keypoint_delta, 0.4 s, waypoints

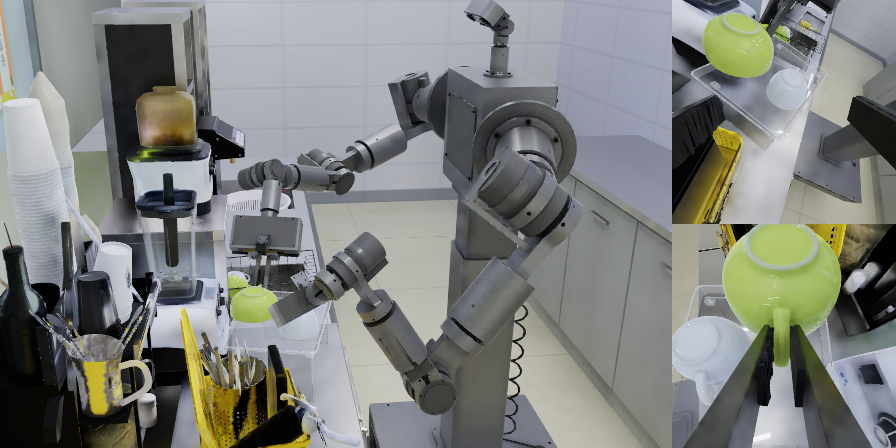R -177 711 1530, -8 75 -66, -99 0 12, 11. L -68 666 1345, -19 52 83, 86 -32 40, 95. Camera 1192, 0 34 94, 100 0 0

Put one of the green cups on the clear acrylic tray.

R504542506484496497506496495 L500500500504498502496502498
